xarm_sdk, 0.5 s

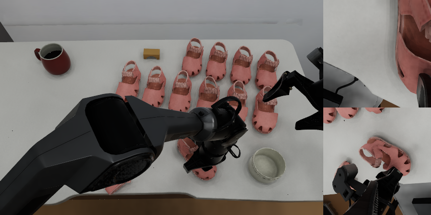R 270 -256 226, 10 47 -88, -45 -76 -46, 96. L 210 -98 58, 0 1 -100, 49 -87 -1, 15. Camera -8 24 712, 52 -1 -86, -3 -100 0
right.set_servo_cartesian([269.9, -256.4, 226.2, -152.1, 7.5, -26.4])
right.set_gripper_position(822)
left.set_servo_cartesian([210.4, -98.2, 58.2, -179.5, 0.0, 29.3])
left.set_gripper_position(129)

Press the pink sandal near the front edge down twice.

right.set_servo_cartesian([270.0, -256.4, 226.2, -152.0, 7.5, -26.4])
right.set_gripper_position(829)
left.set_servo_cartesian([215.3, -98.9, 33.7, -179.8, 0.0, 30.0])
left.set_gripper_position(126)
